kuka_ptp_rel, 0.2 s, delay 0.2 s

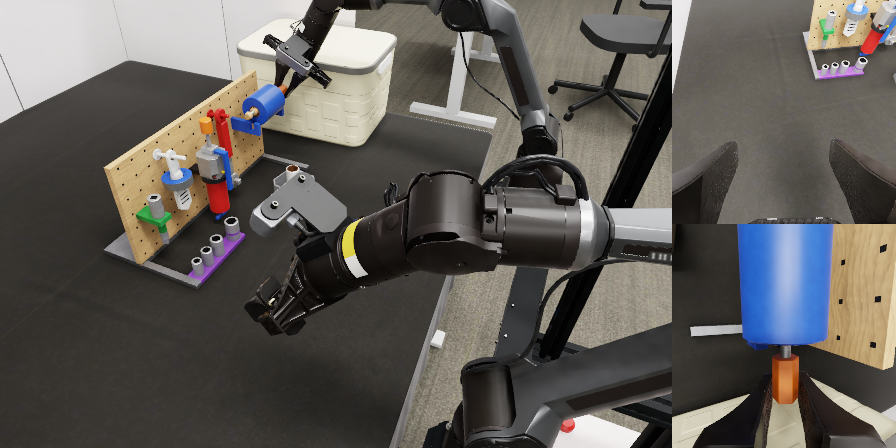R joints 1 123 -111 8 56 -93, 539 -283 173, 46 14 -88, 89 -4 45, 19. L joints 15 45 -38 -23 45 33, 240 301 251, 71 -11 -69, -16 -99 -2, 76. Camera 50 620 639, 29 -71 -64, -93 -38 1

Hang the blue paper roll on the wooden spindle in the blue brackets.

R: GRIP(0.0)
L: PTP_REL {A1 -0.25, A2 -0.08, A3 -0.06, A4 0.34, A5 -0.03, A6 -0.50}
L: GRIP(76.2)
